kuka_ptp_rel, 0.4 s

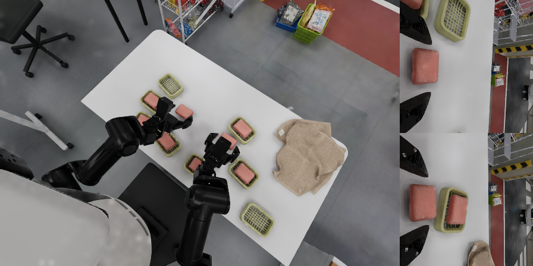R joints 0 -5 22 -114 -23 50 -31, 500 -83 42, 79 4 -61, 4 -100 -1, 92. L joints 7 2 -9 -120 17 54 24, 490 163 43, 79 3 -61, 5 -100 2, 92. Camera 263 -115 839, 22 18 -96, 62 -79 -1

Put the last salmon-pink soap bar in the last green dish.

R: PTP_REL {A1 -0.81, A2 -2.45, A3 1.89, A4 3.23, A5 -2.46, A6 -4.04, A7 -1.34}
R: GRIP(89.3)
L: PTP_REL {A1 -0.49, A2 4.35, A3 -2.31, A4 3.49, A5 5.79, A6 -4.87, A7 3.93}
L: GRIP(89.1)
